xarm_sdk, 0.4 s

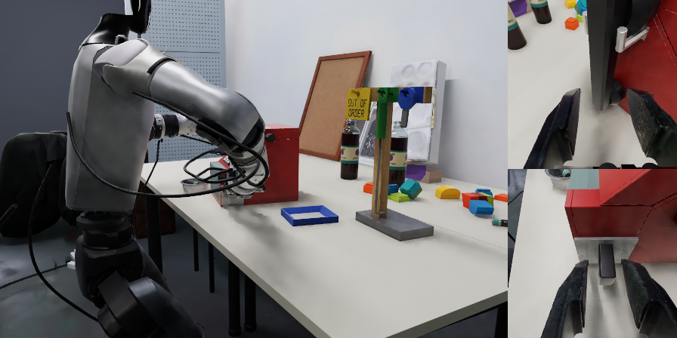R 230 -6 38, 13 86 -50, 99 -16 -2, 31. L 360 191 98, 54 -76 -36, -81 -58 2, 41. Camera -95 -803 259, 42 89 -19, 91 -42 -1
right.set_servo_cartesian([230.0, -5.6, 38.2, -177.5, -59.9, 78.4])
right.set_gripper_position(315)
left.set_servo_cartesian([359.8, 190.8, 97.7, 177.0, -69.1, -51.4])
left.set_gripper_position(422)

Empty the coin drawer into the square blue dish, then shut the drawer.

right.set_servo_cartesian([230.0, -5.5, 38.3, -177.4, -59.9, 78.3])
right.set_gripper_position(306)
left.set_servo_cartesian([350.9, 203.4, 104.5, 176.5, -69.4, -50.9])
left.set_gripper_position(429)
